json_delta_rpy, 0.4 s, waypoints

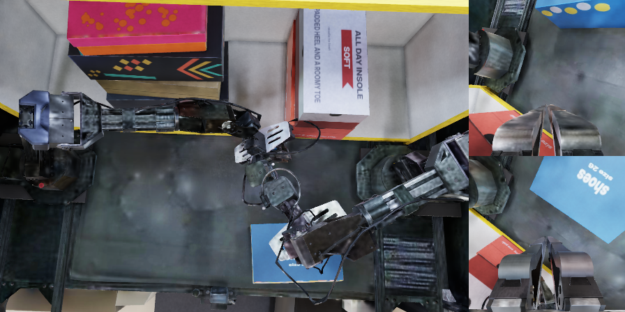R -129 -192 236, 21 -23 -95, -54 78 -31, 0. L 26 -152 157, -23 -67 -71, -30 74 -60, 0. Camera -147 -29 989, 20 1 -98, 4 -100 0

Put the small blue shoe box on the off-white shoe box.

{"right": {"position": {"x": -132.1, "y": 6.8, "z": -92.9}, "rotation": {"roll": 14.1, "pitch": -17.9, "yaw": -16.3}}, "left": {"position": {"x": -65.8, "y": -11.7, "z": -57.6}, "rotation": {"roll": -4.2, "pitch": 4.1, "yaw": -16.0}}}
